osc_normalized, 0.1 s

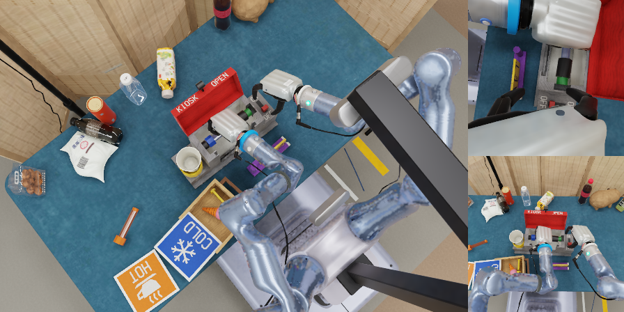R 436 -137 234, -4 42 -90, 100 9 0, 62, tips -1 62 132, 0 141 139, -11 89 83, -29 88 79, -49 93 78. L 478 -18 132, 14 0 -99, 99 -5 14, 21, tips 8 72 133, 10 117 139, 16 85 84, 33 86 78, 51 92 73. Camera 204 194 1292, 16 -15 -98, -66 -75 1

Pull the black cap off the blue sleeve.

[0.000, 0.000, 0.000, 0.000, 0.000, 0.000, -0.14, 0.000, 0.000, 0.000, 0.000, 0.000, 0.000, 0.000, 0.000, 0.000, 0.000, 0.000, 0.000, 0.000, 0.000, 0.000, -0.005, -0.005, -0.003, 0.004, 0.003, -0.008, 1.00, 0.000, 0.000, 0.000, 0.000, 0.000, 0.000, 0.000, 0.000, 0.000, 0.000, 0.000, 0.000, 0.000, 0.000, 0.000]
